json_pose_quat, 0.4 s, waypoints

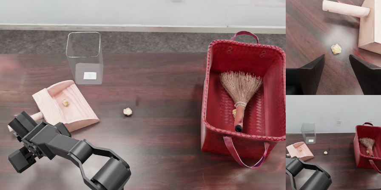R 309 186 55, 45 20 -87, 39 -92 -1, 51. Camera -287 37 1074, 55 -18 -81, -31 -95 0
{"arm": {"position": [0.309, 0.186, 0.055], "rotation": [0.053, -0.949, -0.190, -0.247], "gripper": 0.051}}

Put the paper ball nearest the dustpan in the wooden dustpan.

{"arm": {"position": [0.320, 0.195, 0.058], "rotation": [-0.021, -0.972, -0.194, -0.133], "gripper": 0.052}}
